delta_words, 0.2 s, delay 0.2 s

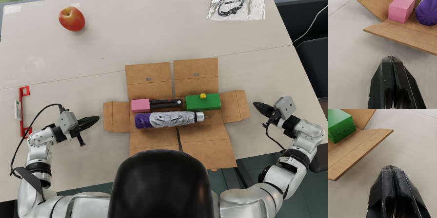R 315 629 220, -58 46 67, 75 -3 67, 0. L -228 639 174, 80 33 51, 53 1 -85, 0. Camera 671, 0 95 31, 100 0 0

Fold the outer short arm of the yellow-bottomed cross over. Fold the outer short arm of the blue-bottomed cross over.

R left 6 down 8 near 3 tipnear 2 tipleft 2 L tipaway 0
